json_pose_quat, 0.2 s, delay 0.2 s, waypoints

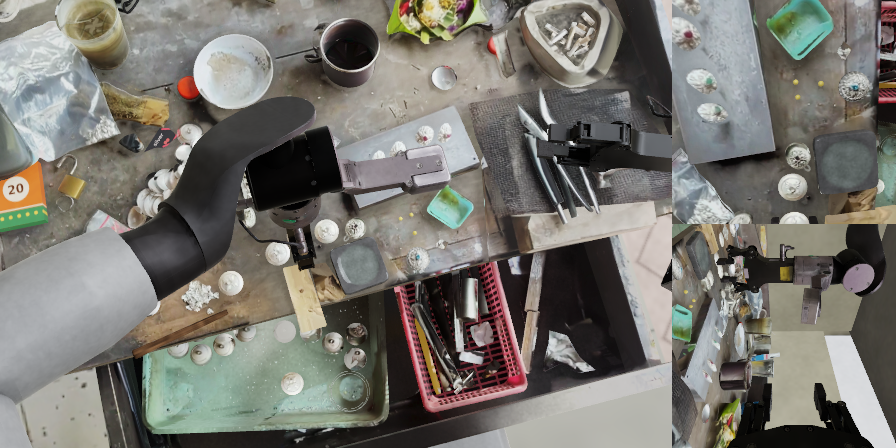R 403 -259 286, 37 93 0, 0 0 100, 41. L 409 27 165, 0 0 -100, -100 2 0, 29. Camera 179 44 1116, 23 -6 -97, -26 -96 0
{"right": {"position": [0.403, -0.259, 0.286], "rotation": [0.129, 0.133, 0.694, 0.696], "gripper": 0.041}, "left": {"position": [0.409, 0.027, 0.165], "rotation": [0.001, -0.701, 0.713, 0.000], "gripper": 0.029}}

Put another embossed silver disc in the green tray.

{"right": {"position": [0.403, -0.258, 0.286], "rotation": [0.130, 0.132, 0.694, 0.696], "gripper": 0.040}, "left": {"position": [0.411, 0.026, 0.191], "gripper": 0.000}}
